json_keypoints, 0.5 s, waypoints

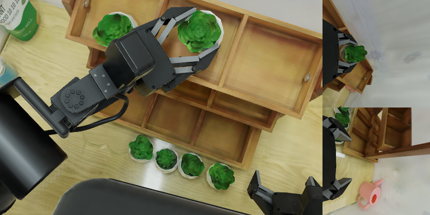R 256 -224 146, 79 14 -59, 15 -99 -3, 107. L 387 20 430, 76 -63 -17, -65 -73 -21, 56. Camera 154 16 906, 22 6 -97, 26 -97 0
{"right": {"points": [160.9, -240.2, 216.7, 246.7, -161.1, 147.5, 265.7, -286.2, 143.9]}, "left": {"points": [296.5, 95.6, 449.6, 362.4, -7.9, 421.5, 412.1, 47.1, 437.6]}}

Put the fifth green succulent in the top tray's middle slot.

{"left": {"points": [310.5, 87.4, 435.5, 380.0, -8.5, 397.7, 422.4, 39.0, 411.3]}}
